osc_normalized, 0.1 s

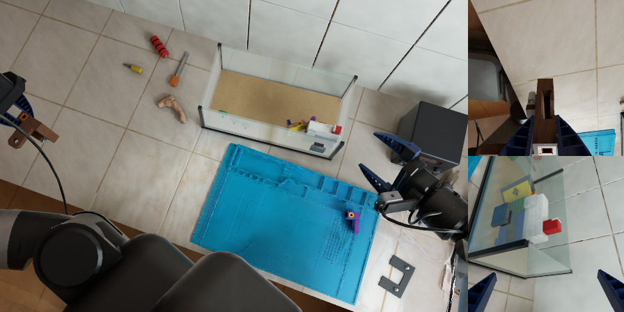R 526 -71 179, 20 92 -33, 42 22 88, 99. L 80 556 247, 3 -21 -98, 99 15 0, 20. Camera 127 12 1055, 21 17 -96, 64 -77 0

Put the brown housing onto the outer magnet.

[0.000, 0.000, 0.000, 0.000, 0.000, 0.000, -0.93, 0.016, -0.017, -0.029, -0.011, 0.003, 0.046, 1.00]
